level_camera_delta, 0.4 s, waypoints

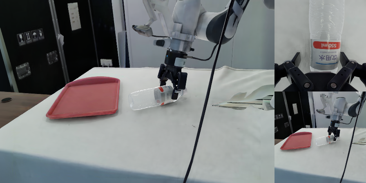R 85 360 817, -26 96 -12, -40 1 92, 89. Camera 391, -3 38 92, 100 8 0

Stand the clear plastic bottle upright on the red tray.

R492512506500503500500
